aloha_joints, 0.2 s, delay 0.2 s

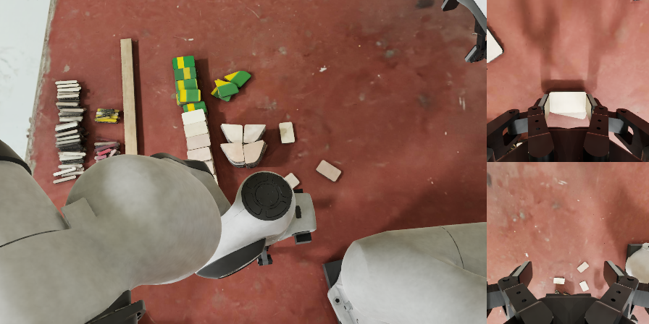R joints -8 -37 -14 -145 -9 107 29, 323 -427 357, -2 0 -100, -100 -1 2, 85. L joints -64 15 -3 -156 3 170 -20, 145 -85 23, 0 0 -100, -100 9 0, 44. Camera 6 -21 966, 30 -7 -95, -23 -97 0
[-1.125, 0.253, -0.051, -2.719, 0.055, 2.969, -0.354, 0.51, -0.137, -0.641, -0.239, -2.526, -0.158, 1.871, 0.499, 1.00]

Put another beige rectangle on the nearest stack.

[-1.123, 0.182, -0.053, -2.744, 0.028, 2.925, -0.391, 0.04, -0.137, -0.641, -0.239, -2.526, -0.158, 1.871, 0.499, 1.00]
